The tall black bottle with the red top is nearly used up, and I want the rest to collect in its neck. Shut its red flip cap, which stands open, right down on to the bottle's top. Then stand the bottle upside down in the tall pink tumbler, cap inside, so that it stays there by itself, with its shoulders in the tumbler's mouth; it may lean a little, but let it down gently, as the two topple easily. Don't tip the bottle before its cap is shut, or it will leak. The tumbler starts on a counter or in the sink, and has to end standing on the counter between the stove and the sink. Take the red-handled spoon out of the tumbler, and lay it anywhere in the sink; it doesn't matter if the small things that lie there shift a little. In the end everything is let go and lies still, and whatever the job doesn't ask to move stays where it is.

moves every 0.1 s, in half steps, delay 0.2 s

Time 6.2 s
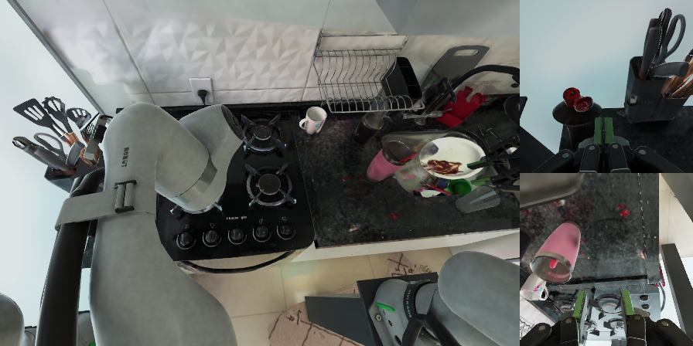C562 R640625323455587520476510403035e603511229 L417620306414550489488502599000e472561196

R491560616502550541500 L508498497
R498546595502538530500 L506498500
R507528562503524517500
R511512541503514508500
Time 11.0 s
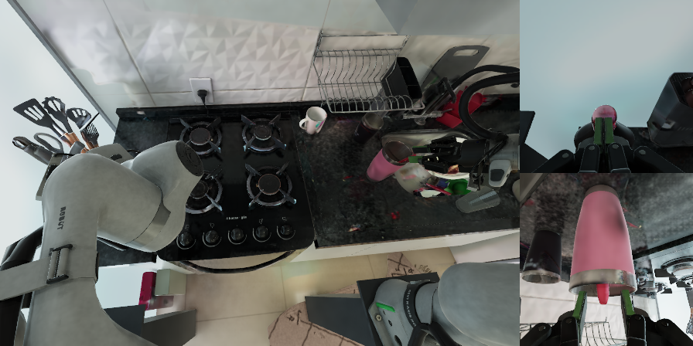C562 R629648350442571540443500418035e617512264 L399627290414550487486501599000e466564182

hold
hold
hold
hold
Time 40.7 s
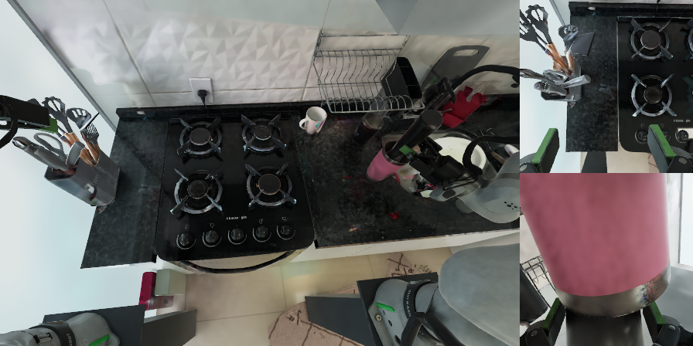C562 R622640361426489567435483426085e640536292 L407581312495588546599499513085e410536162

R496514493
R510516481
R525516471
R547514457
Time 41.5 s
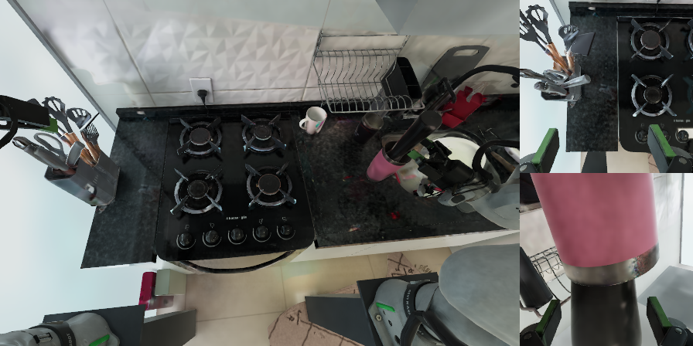C562 R629640354428490568434482427085e642535289 L407581312495588546599499513085e410536162

R547508457501494501500
R528510474501494501500
R514512486501492501500
R505512491501492501500
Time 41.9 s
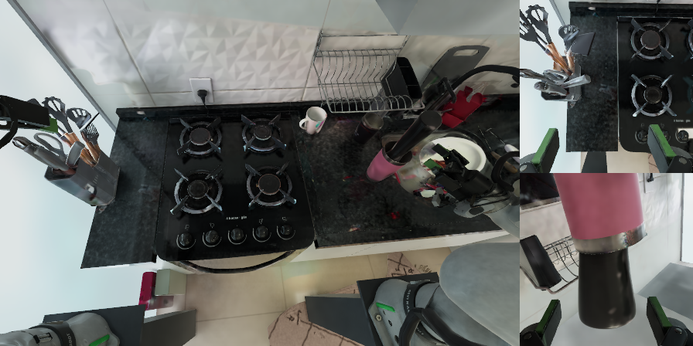C562 R637639347429490569433482428085e646535286 L407581312495588546599499513085e410536162

R503512494501492501500
R503512494501492501500
R503510494501492501500
R503510494501494501500
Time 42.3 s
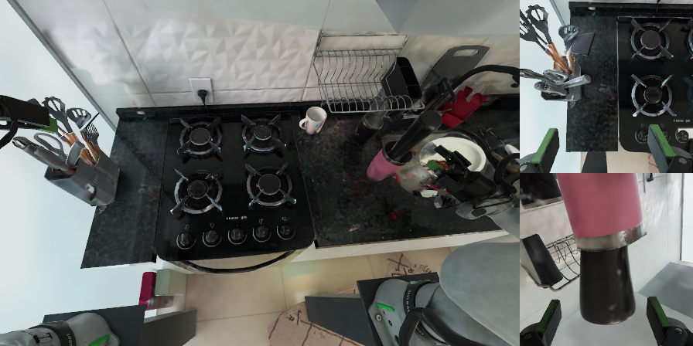C562 R637639347428490569433482428085e647536287 L407581312495588546599499513085e410536162

R503510497
R501506499
hold
hold
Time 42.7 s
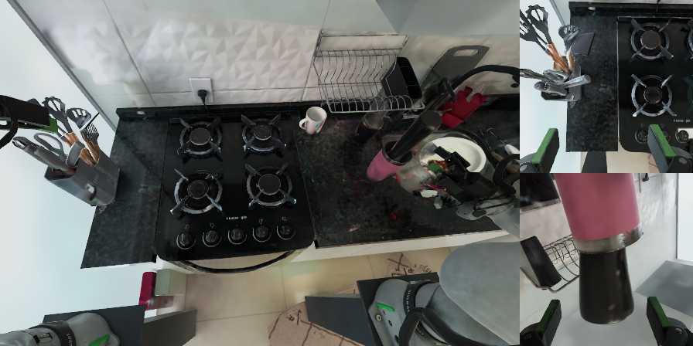C562 R638641346427489567435481426085e648538288 L407581312495588546599499513085e410536162

R497498500
R496498499
R497498500
R497496500
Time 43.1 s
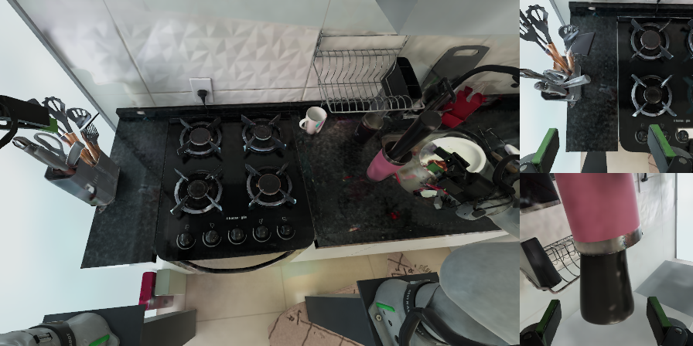C562 R638641346426489567436481426085e648539288 L407581312495588546599499513085e410536162

hold
hold
hold
hold
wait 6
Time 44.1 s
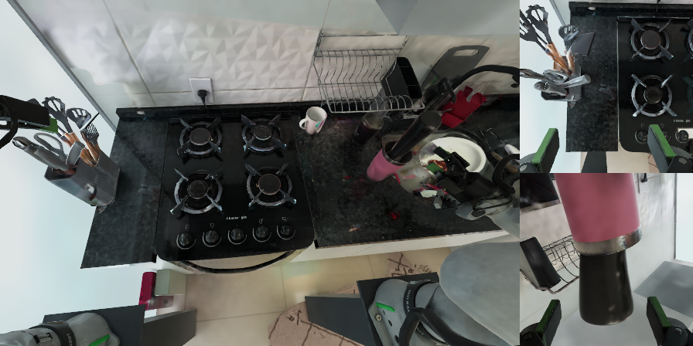C562 R637641346426489567436482426085e648538288 L407581312495588546599499513085e410536162

hold
hold
hold
R501504501
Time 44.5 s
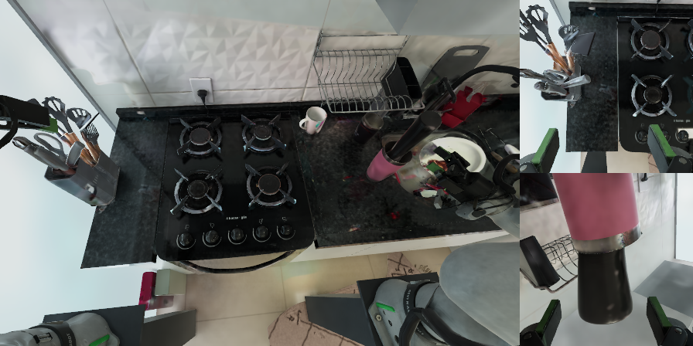C562 R637640346426489567435482426085e647538288 L407581312495588546599499513085e410536162

done
